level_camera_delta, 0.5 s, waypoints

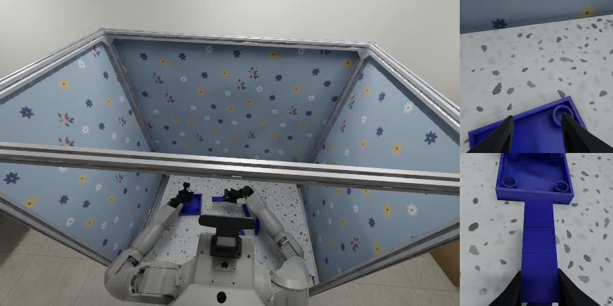R -11 1234 659, -79 61 6, -3 -14 99, 30. L -266 1230 705, 25 61 75, 96 -4 -28, 44. Camera 1347, 2 74 67, 100 -2 0

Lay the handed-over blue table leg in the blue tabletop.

R500500500500500500486 L614458503516564505501
